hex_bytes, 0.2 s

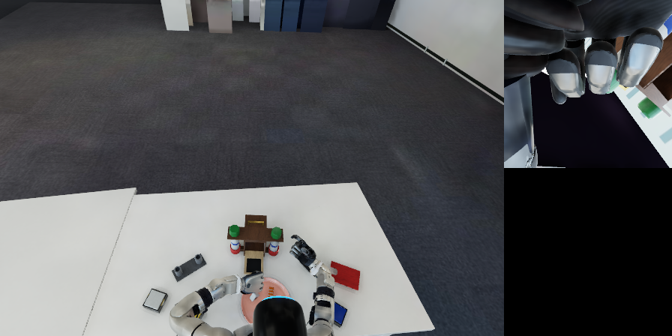R 192 927 481, -56 -82 -13, 44 -17 -88, 48, tips -17 -66 127, -16 -129 125, -1 -82 78, 13 -84 73, 29 -89 66. L 33 1094 401, 0 95 32, 100 1 -3, 17, tips 22 76 131, 19 105 130, 20 80 82, 32 83 75, 44 86 63. Camera 1125, 2 73 68, 100 -3 0

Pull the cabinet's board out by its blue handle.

8228F16D89729D57C661B8008008008008008008008008008008008008008008008048107ED7F58047FCA887F47CA8157FC82380E800800800800800800800800800
